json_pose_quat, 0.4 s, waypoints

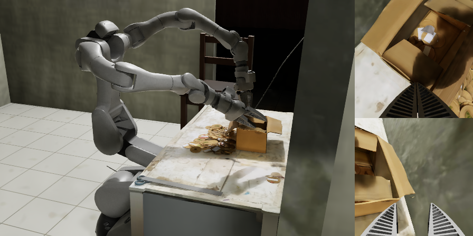R 733 21 170, 71 49 -50, 68 -30 67, 59. L 633 311 113, 23 -26 -94, -75 -66 0, 0. Camera 959 -1667 796, -32 88 -34, 94 34 0
{"right": {"position": [0.733, 0.021, 0.170], "rotation": [0.071, 0.636, 0.588, 0.495], "gripper": 0.059}, "left": {"position": [0.633, 0.311, 0.113], "rotation": [0.071, 0.898, -0.403, 0.160], "gripper": 0.000}}

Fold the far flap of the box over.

{"right": {"position": [0.757, 0.020, 0.164], "rotation": [0.146, 0.527, 0.652, 0.525], "gripper": 0.060}, "left": {"position": [0.631, 0.310, 0.109], "rotation": [0.072, 0.899, -0.403, 0.158]}}
